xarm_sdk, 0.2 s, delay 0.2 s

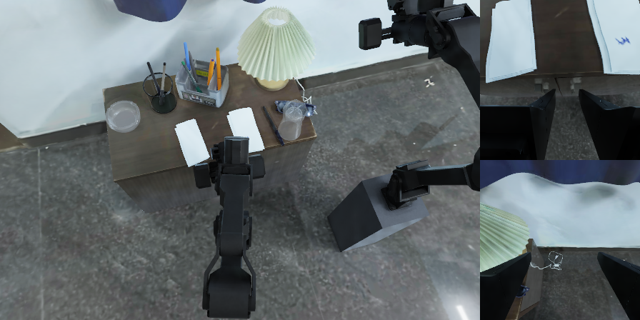R 353 -232 284, 77 -2 -64, 0 -100 2, 86. L 209 199 2, 58 1 -81, -5 -100 -5, 30. Camera -165 266 900, 39 -11 -91, -26 -97 1
right.set_servo_cartesian([353.2, -231.8, 283.5, 178.1, -50.5, 1.2])
right.set_gripper_position(846)
left.set_servo_cartesian([209.1, 199.2, 1.9, -176.2, -35.5, -5.3])
left.set_gripper_position(293)

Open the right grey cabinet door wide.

right.set_servo_cartesian([353.1, -231.9, 283.6, 178.0, -50.5, 1.3])
left.set_servo_cartesian([196.0, 177.3, -38.6, -179.5, -25.5, -1.9])
left.set_gripper_position(295)
